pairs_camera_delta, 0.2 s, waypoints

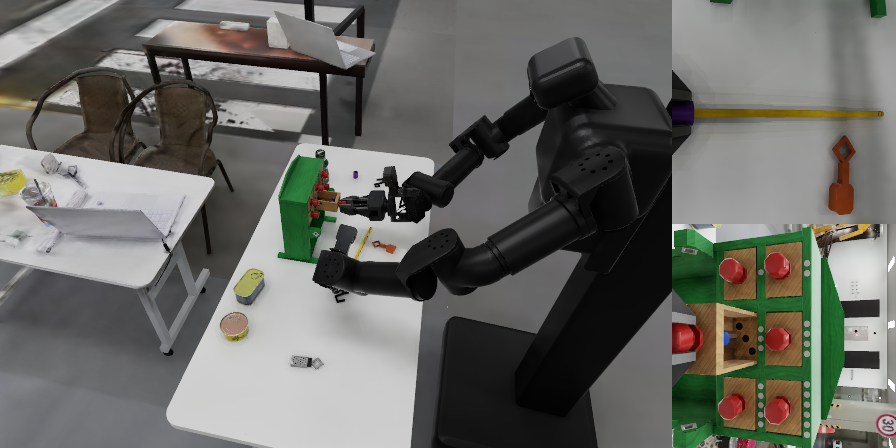R 27 -56 1330, -96 -2 28, 22 -67 71, 20. L 29 159 1318, 21 22 95, 93 25 -26, 18. Camera 1042, 0 -73 -69

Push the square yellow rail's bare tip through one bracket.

R: position x=-6 y=-3 z=+0 grip=-2 | L: position x=+0 y=+1 z=+0 rotation rx=-0.1 ry=-0.3 rz=+0.0 grip=-18
